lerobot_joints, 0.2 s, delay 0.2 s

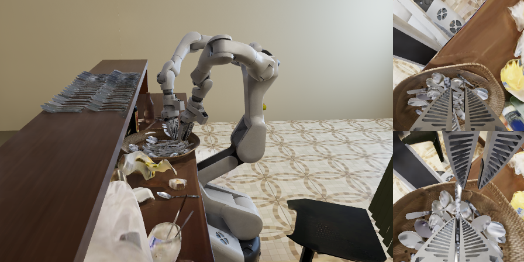R joints 29 -33 -130 -107 35 -8 50, 427 -18 119, -10 24 -96, 72 69 10, 6. L joints -42 44 136 -140 49 -29 -41, 386 64 142, 30 -19 -93, 73 67 10, 26. Camera 488 1785 814, -10 -93 -34, -99 10 0
{"right_j1.pos": 29.1, "right_j2.pos": -33.1, "right_j3.pos": -129.7, "right_j4.pos": -106.9, "right_j5.pos": 34.7, "right_j6.pos": -8.1, "right_j7.pos": 50.3, "right_grip.pos": 5, "left_j1.pos": -41.9, "left_j2.pos": 43.5, "left_j3.pos": 136.0, "left_j4.pos": -140.1, "left_j5.pos": 48.9, "left_j6.pos": -28.5, "left_j7.pos": -40.5, "left_grip.pos": 22}

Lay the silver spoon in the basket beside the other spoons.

{"right_j1.pos": 29.5, "right_j2.pos": -39.5, "right_j3.pos": -133.1, "right_j4.pos": -98.2, "right_j5.pos": 19.1, "right_j6.pos": 17.2, "right_j7.pos": 59.1, "right_grip.pos": 1, "left_j1.pos": -47.9, "left_j2.pos": 59.9, "left_j3.pos": 142.8, "left_j4.pos": -144.8, "left_j5.pos": 46.8, "left_j6.pos": -32.2, "left_j7.pos": -48.3, "left_grip.pos": 23}
